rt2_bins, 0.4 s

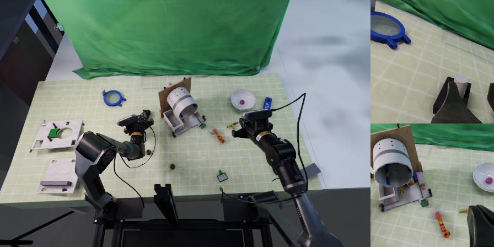R 259 -222 255, 80 25 -55, 26 -96 -6, 0. L 384 203 74, 94 7 -33, 18 -92 33, 37. Camera -136 -10 934, 49 0 -87, 1 -100 0

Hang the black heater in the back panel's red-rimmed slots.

0 128 128 128 128 128 128 255 128 128 128 128 128 128 158
